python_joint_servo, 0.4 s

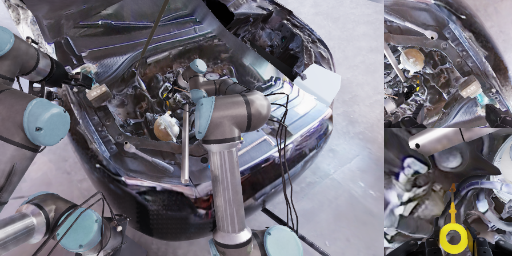R joints 103 -37 71 -139 -58 -50, 734 159 4, 9 56 -82, -93 33 13, 41. L joints 72 -127 112 -103 -81 -17, 372 363 425, 50 1 -86, -2 100 0, 88. Camera -101 -27 925, 57 3 -82, 8 -100 2
right.servo_j([1.806, -0.638, 1.234, -2.428, -1.016, -0.874])
right.gripper.move(0.041)
left.servo_j([1.258, -2.224, 1.951, -1.805, -1.414, -0.290])
left.gripper.move(0.088)

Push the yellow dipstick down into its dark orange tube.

right.servo_j([1.801, -0.611, 1.276, -2.496, -1.014, -0.878])
right.gripper.move(0.001)
